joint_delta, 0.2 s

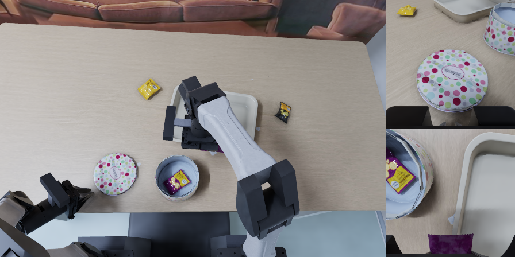R joints 24 111 94 -74 -1 -61, 329 -116 111, -1 2 -100, 100 -9 -1, 50. L joints 53 89 32 -48 59 107, 195 273 17, 60 -63 -49, -72 -70 1, 12. Camera 51 -35 838, 41 -2 -91, -1 -100 2

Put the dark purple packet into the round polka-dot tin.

R605426443520463630483 L500500500500500500499
